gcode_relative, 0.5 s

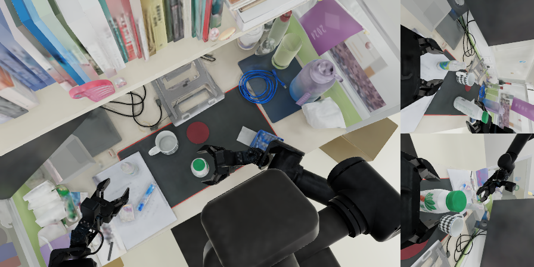R 242 10 116, 29 81 -50, 94 -34 0, 95. L 318 287 122, 51 -69 -52, -80 -60 0, 68. Camera 168 48 1154, 17 -9 -98, -48 -88 0

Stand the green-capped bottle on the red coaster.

T1 G91 G1 X1.1 Y3.6 Z-0.4 A0.0 B0.0 C0.0 S42.7
T2 G91 G1 X0.0 Y0.0 Z0.0 A0.0 B0.0 C0.0 S69.6
